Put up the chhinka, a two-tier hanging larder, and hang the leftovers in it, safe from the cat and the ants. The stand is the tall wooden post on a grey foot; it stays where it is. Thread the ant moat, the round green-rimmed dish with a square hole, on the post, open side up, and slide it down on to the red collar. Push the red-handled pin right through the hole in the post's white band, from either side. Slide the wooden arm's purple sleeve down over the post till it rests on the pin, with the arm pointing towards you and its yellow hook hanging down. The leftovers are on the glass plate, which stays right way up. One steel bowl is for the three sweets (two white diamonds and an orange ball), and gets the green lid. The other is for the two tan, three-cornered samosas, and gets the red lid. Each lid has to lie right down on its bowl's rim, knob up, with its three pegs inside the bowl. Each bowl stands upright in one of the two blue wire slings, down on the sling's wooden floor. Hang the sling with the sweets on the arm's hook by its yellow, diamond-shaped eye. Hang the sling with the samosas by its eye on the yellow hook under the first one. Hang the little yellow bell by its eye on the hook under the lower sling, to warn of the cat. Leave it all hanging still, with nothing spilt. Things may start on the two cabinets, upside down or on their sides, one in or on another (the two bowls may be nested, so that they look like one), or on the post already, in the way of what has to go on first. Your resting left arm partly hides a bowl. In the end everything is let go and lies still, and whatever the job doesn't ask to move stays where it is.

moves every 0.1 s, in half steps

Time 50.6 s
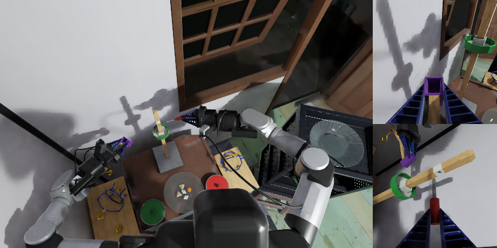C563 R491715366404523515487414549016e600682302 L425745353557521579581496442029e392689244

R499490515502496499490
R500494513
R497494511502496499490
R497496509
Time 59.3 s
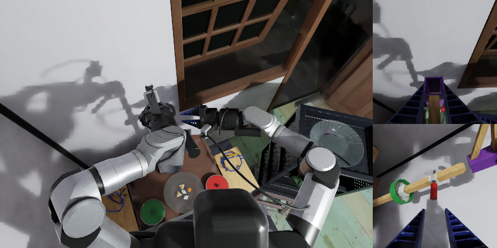C563 R492708362404524512484413547034e603677300 L466678363468543585594500535029e441623265

L500520500
L500526500
L500526500
L497524499e492510515
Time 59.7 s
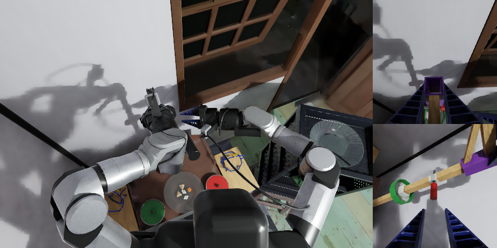C563 R492708362404524512484413547034e603677300 L466682363468542585594500535029e441624266

L497526499e490512516
L499524498
L501524497
L500532500
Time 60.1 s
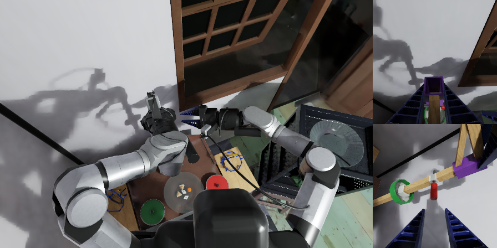C563 R492708362404524512484413547034e603677300 L466687363468542585594499535029e441626269

L500540500
L499540498
L499534498
L499528498e494514519
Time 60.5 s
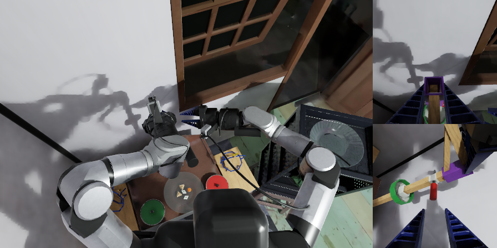C563 R492708362404524512484413547034e603677300 L466694363468542585594500535029e442627272

L499524498e491516518
L501520497
L502514499
L500510500
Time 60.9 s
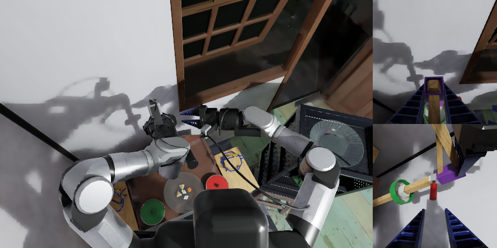C563 R492708362404524512484413547034e603677300 L466697363468543585594500535029e441629275

L499510498
L499512498
L499514498
L500512500e491512511
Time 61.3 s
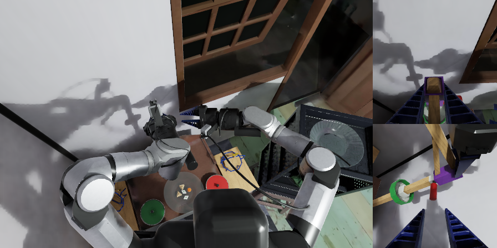C563 R492708362404524512484413547034e603677300 L466699363468543585594500535029e442630276

L500508500e489512510
hold
hold
hold
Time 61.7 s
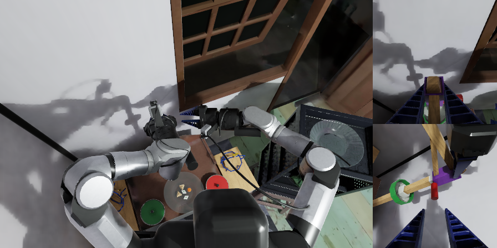C563 R492708362404524512484413547034e603677300 L466699363468543585594500535029e441631277

R501514477496506501500 L499500498500500500527
R502526455494512502500 L499500498500500500527
R503546423490518503500 L502476493500500500522
R502554409489524506500 L505452488
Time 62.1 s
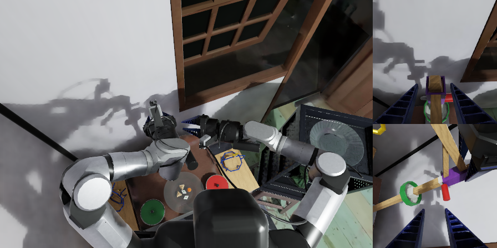C563 R493715353406523523492415552034e611681295 L466697361468543584594501535054e439631275

R505566398485524505500 L499428484503500495500
R507568399483524507500 L489422478504500492500
R510574408482524508500 L450448470507498483500
R511580412478526509500 L416480462508496474500
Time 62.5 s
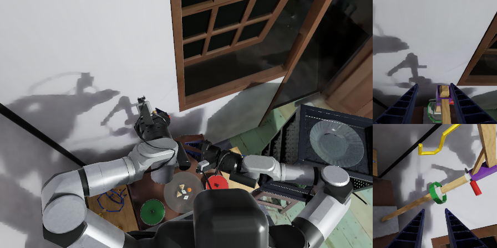C563 R496730335411523539506421561034e619696286 L459685356471543585593491536054e427631264

R516584421476526510500 L395506456507492470500
R520588426472524511500 L398510457507492468500
R526594439470524510500 L397518456507492468500
R531598446470524510500 L398518457507492468500
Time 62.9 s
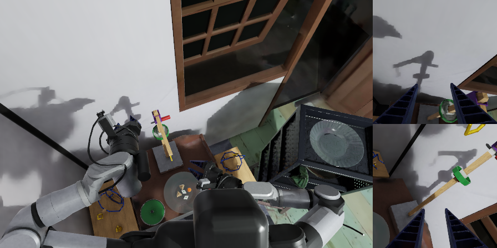C563 R500749321417525550523435572035e621715271 L436687348476545586586468540054e402650248

R536602457468524510500e504572402 L401524454505490469500
R541606464465524509500e502556403 L402524456506488467500
R546604473465522507505 L404528456504486467500
R550602478464520505505 L403532454504484467500
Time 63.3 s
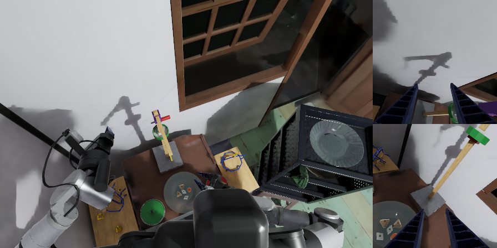C563 R509770314424533555539456581038e622725254 L416693338479547586572449546054e392680231

R556600486465518503500 L403540454502482468500
R559600487465516503500 L405546453500480466500
R568598490464516499500 L411554453498476469500
R573594493463516497500 L415562452499474471500
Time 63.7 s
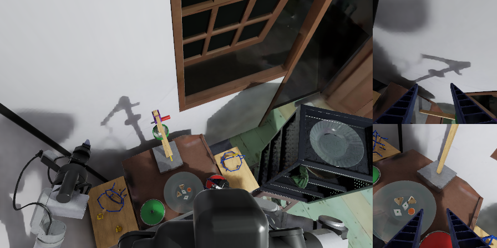C563 R522790311430547553550479584039e624724249 L396704328478552582551434556054e395698217

R578586494467514494500 L427574450495472472500
R582582494468514492500 L435582450493470473500
R588572492469514489500 L450594451493468477500
R589564490470512486500 L461602452491466480500
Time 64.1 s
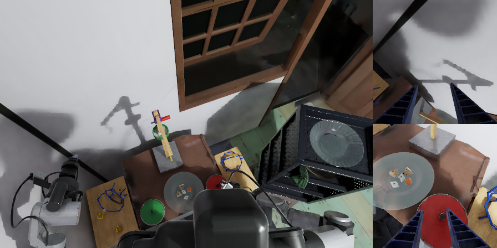C563 R540806309439563547558496581039e628718252 L383721318469560574524430567054e402708208

R570546490479508488500 L483608455489466485500
R553530493486506490500e509482508 L494610456489466487500e531544486
R523514494492502496500 L510612459491466490500e533552491
R509502501 L517608463491466492500
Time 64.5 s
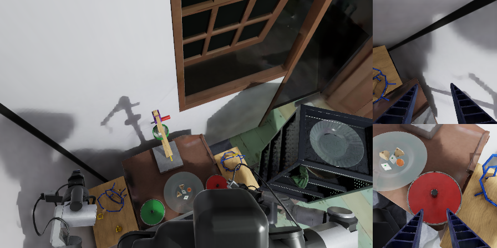C563 R548812308444571543561500579039e630714255 L380743308455567559499434575054e408717205

L529608465490468495500
L533608466492466496500
L542608467493466498500
L544608467493466498500
